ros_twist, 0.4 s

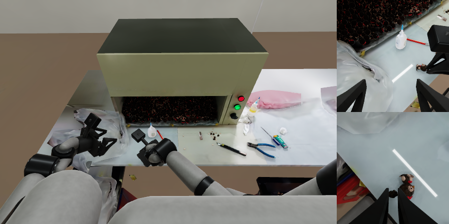R 448 165 45, 38 42 -82, 74 -68 -1, 11. L 456 295 173, 66 -53 -53, -64 -77 -1, 63. Base. Camera 66 57 717, 69 0 -72, 0 -100 -1

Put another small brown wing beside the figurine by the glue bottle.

right_twist: {linear: {x: -0.014, y: 0.029, z: -0.039}, angular: {x: 0.00, y: 0.01, z: 0.07}}
right_gripper: {position: 0.005}
left_twist: {linear: {x: 0.000, y: 0.000, z: 0.000}, angular: {x: 0.00, y: 0.00, z: 0.00}}
left_gripper: {position: 0.064}
cmd_vel: {linear: {x: 0.000, y: 0.000}, angular: {z: 0.000}}
